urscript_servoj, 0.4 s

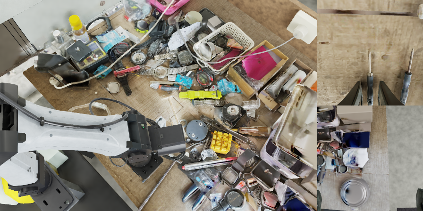R joints -12 77 97 -84 -6 -10, 271 -316 313, 46 1 -89, -1 -100 -2, 98. L joints -34 96 51 -45 0 -35, 218 125 18, 0 0 -100, 1 -100 0, 19. Camera 151 -11 759, 27 27 -92, 70 -71 0
servoj([-0.2168, 1.3359, 1.6998, -1.4727, -0.1091, -0.1792]) # right
rq_move(0) # right
servoj([-0.5988, 1.6822, 0.8983, -0.7891, 0.0006, -0.6075]) # left
rq_move(205) # left

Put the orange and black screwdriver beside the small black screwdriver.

servoj([-0.5166, 1.6734, 1.0831, -0.9817, -0.0007, -0.3992]) # left
rq_move(202) # left
